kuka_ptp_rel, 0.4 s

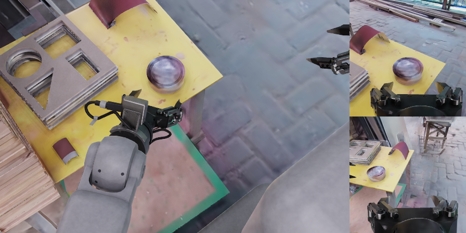R joints -124 67 69 135 30 -27 -26, 293 -320 543, 77 23 -60, 28 -96 -2, 88. L joints 41 -48 26 -105 -38 28 4, 452 -21 429, 47 -65 -60, -81 -59 0, 88. Camera 40 253 1335, 35 -27 -90, -61 -79 0

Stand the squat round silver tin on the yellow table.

END
